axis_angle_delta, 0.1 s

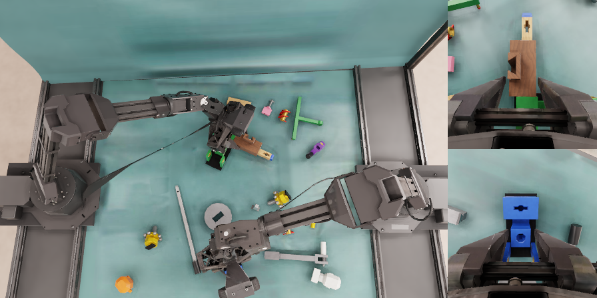R -181 -9 44, -24 -8 -97, -32 95 0, 38. L 164 -40 37, -26 -54 -80, -91 42 1, 48. Camera -159 -6 1039, 28 2 -96, 1 -100 -1

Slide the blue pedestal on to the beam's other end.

right position: 0.1 0.0 -0.1; rotation: -0.64 -0.61 0.47 0.2; gripper: 0.6
left position: 0.0 0.0 0.0; gripper: 1.6
